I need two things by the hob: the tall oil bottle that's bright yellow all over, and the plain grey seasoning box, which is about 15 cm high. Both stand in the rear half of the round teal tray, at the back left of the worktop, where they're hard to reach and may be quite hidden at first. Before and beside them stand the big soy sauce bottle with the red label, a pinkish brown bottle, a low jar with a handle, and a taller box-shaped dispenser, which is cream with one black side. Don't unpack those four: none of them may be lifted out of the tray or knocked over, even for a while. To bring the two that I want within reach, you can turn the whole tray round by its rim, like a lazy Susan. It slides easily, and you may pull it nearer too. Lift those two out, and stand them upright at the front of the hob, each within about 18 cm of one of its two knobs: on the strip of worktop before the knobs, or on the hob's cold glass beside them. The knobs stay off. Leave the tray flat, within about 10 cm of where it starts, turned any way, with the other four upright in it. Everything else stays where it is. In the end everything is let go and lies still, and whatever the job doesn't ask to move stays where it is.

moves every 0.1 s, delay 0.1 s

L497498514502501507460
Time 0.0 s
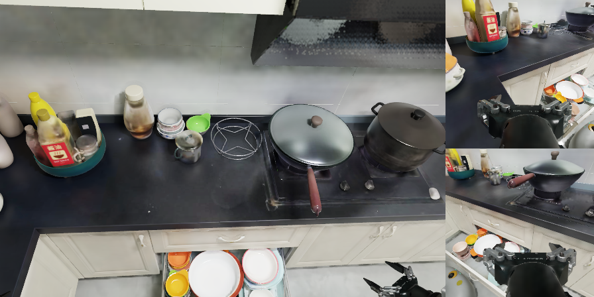C550 R638741335459559569586499552104e628732212 L353742320536559573589502455104e375730198

L493496528504503514460
L495493536505504517460e490487514
L494493535505503516460e492484513
L494496533504503516462
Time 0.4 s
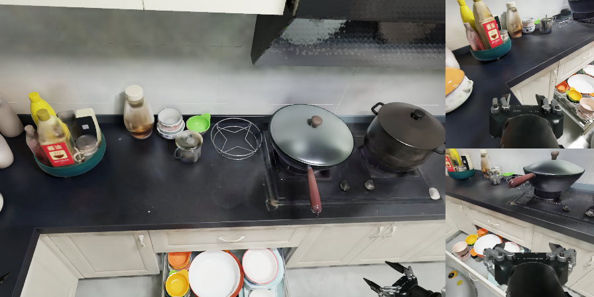C550 R638741335459559569586499552104e628732212 L350740330527560575586521453057e372729202

L494496534504504517474
L494494535504504517489
L495494535504504516500
L495494535504504516500
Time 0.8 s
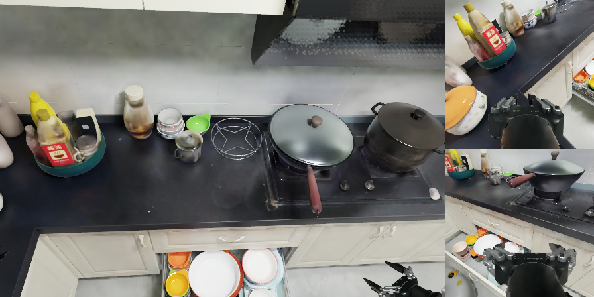C550 R638741335459559569586499552104e628732212 L347738344516560578576543451026e369727209

L494494534504504517500
L495495535504505517500
L496495535503505516500
L495496535501505516500
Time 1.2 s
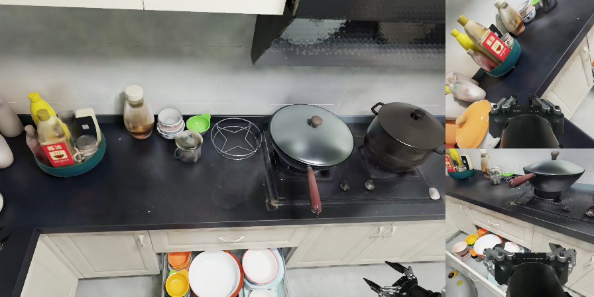C550 R638741335459559569586499552104e628732212 L344736358506558581560563450026e365727218

L494495535501506517500
L494496536500507517500
L494496535499507517500e491506539
L496497534497507516500
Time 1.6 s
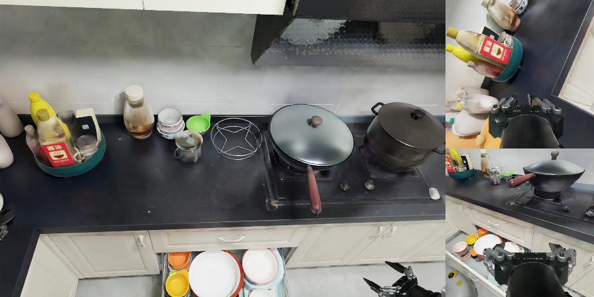C550 R638741335459559569586499552104e628732212 L342735372498559581537576446026e361727231

L496495534497507516500
L495496533496508516500
L496497532495508515500
L496497531494507515500
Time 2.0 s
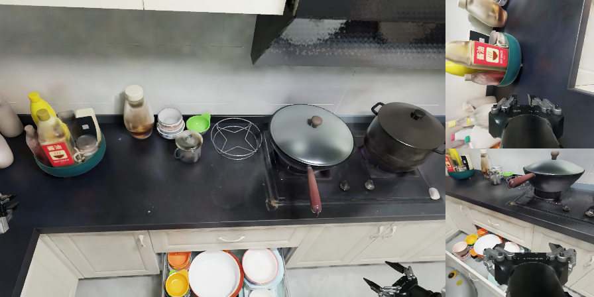C550 R638741335459559569586499552104e628732212 L341734385492562578512578439026e360728248

L496497529493507515500
L497498528492508514500
L497499528491507514500
L496500527491507514500
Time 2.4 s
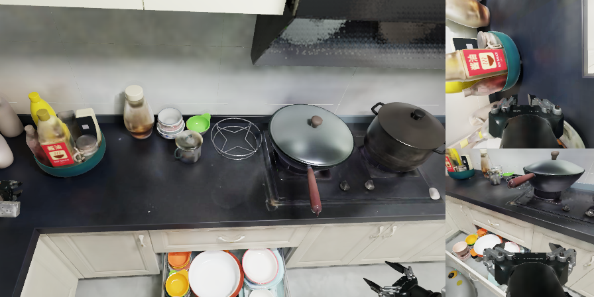C550 R638741335459559569586499552104e628732212 L340734397486568572487571431026e361726265

L497499527491508514500e510483536
L495500526491507514500e512481533
L495499526491506515500
L497499524492506513500
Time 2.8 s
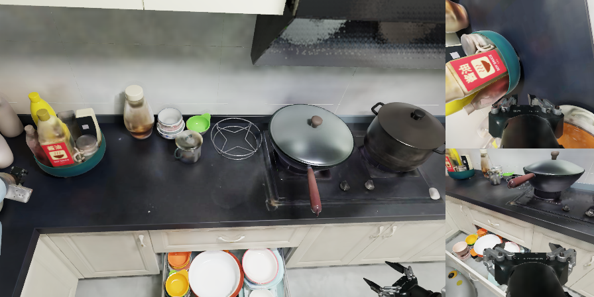C550 R638741335459559569586499552104e628732212 L339734408478573565465556425026e366721279

L497500520493505510500
L496500515494504508500
L497500509497502505500
L498499507498502504500e505488506
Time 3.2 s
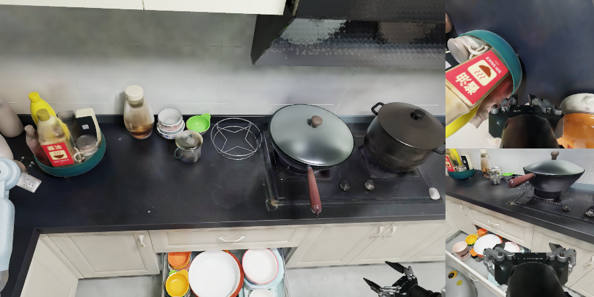C550 R638741335459559569586499552104e628732212 L339735416472575560452544424026e371716290

L497499507497502504500e506487506
L499498508497502505500
L499499507498502504500
L498500506498502503500
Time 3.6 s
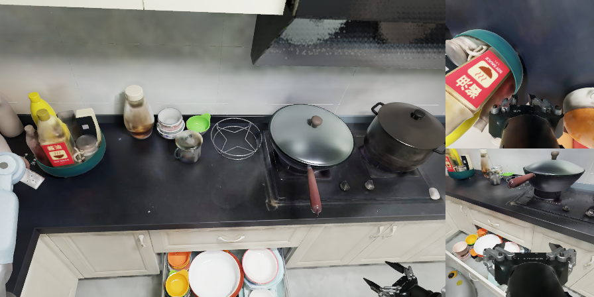C550 R638741335459559569586499552104e628732212 L339735419469575558447538424026e374713293

L498499506498501503500
L499499506498501504500
L500499505498501503500e505489503
L500499503e503490500
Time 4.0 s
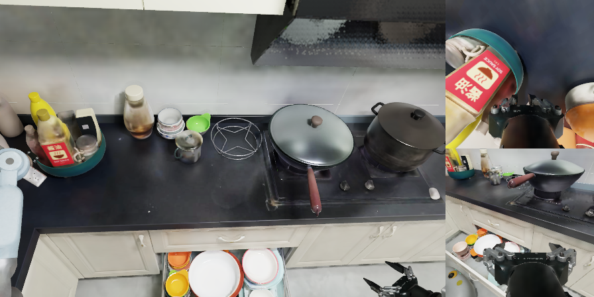C550 R638741335459559569586499552104e628732212 L338735421467575557444533424026e376712295

L497497500
L498499500
hold
hold
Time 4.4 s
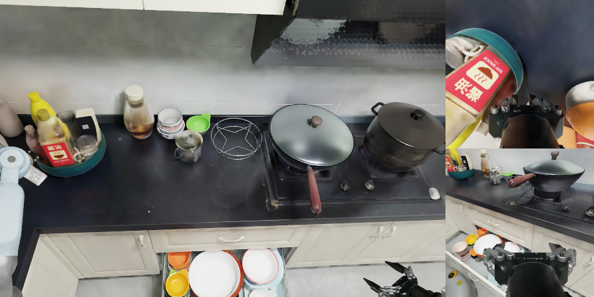C550 R638741335459559569586499552104e628732212 L338735421466576556444532424026e377710296

hold
L500511509500503501500
L500520516499504502500
L498521512498502502500
L498517509499501501500
L497515508499501501500
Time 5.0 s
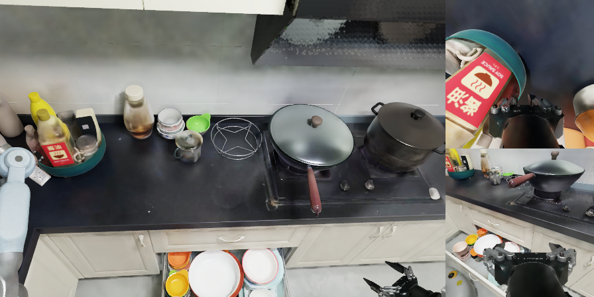C550 R638741335459559569586499552104e628732212 L338740426467575557440530426026e378711299

L498517507
L499514507499501501500
L499509504e502496501
L499508502e501495500
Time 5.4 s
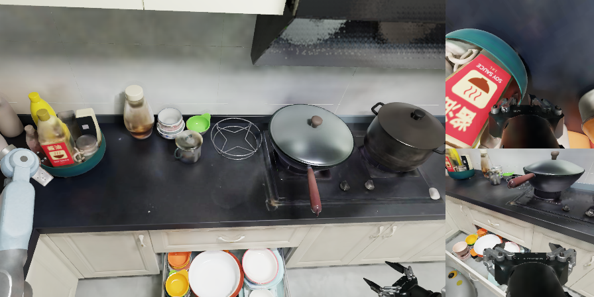C550 R638741335459559569586499552104e628732212 L338745429467575557439529427026e380712301

L497504502
L498505503
L499506503
L499507502
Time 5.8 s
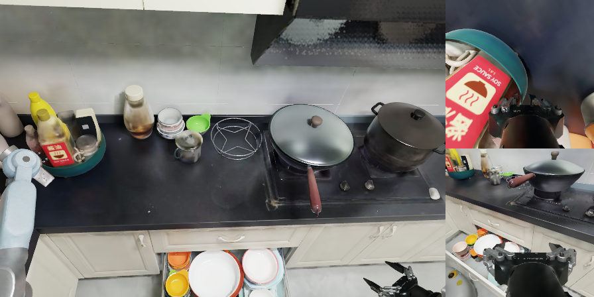C550 R638741335459559569586499552104e628732212 L338747430467575557438529427026e380711301

L499507502
L499505502
L499503500
Le500496499
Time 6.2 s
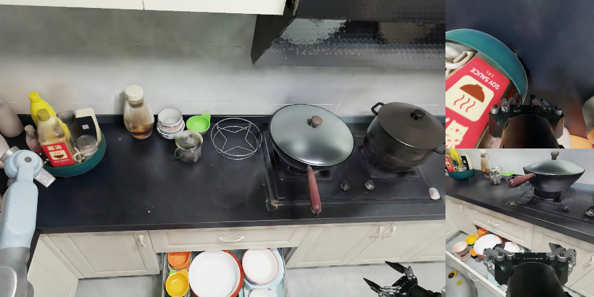C550 R638741335459559569586499552104e628732212 L338749431467575557439529427026e381711302

hold
hold
hold
hold
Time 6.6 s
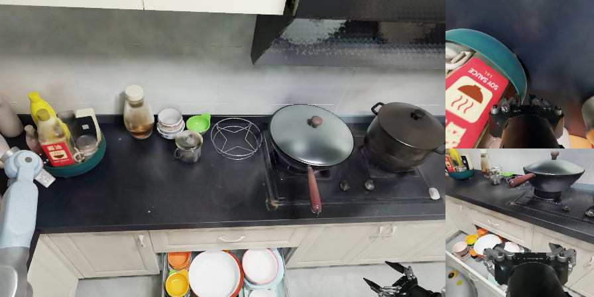C550 R638741335459559569586499552104e628732212 L337750431467575557439529426026e381711302

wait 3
L500500500500500500474
L500500500500500500474
L500500500500500500484
L502499502501501500490
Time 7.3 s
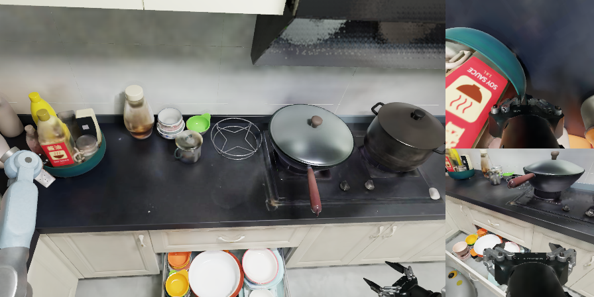C550 R638741335459559569586499552104e628732212 L337750430466575556439528426011e381711302

L502499502500501500490
L502500502500501500489
L505498492500497500490
L508497483501494500490
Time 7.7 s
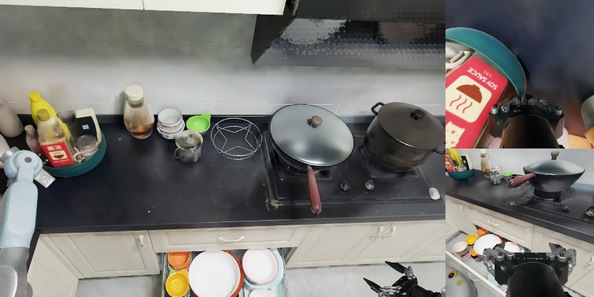C550 R638741335459559569586499552104e628732212 L337750430466575556439529426011e380711301

L511497477500494500490
L510498476500493500490
L511498477499493500490
L512498477499493500491
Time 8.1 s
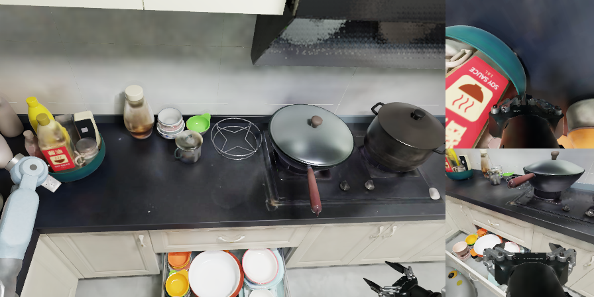C550 R638741335459559569586499552104e628732212 L340749422461575553448529420010e375711294

L513498478500492500491
L514499478500492500491
L516499479499493500492
L517499480499493500492e497491491
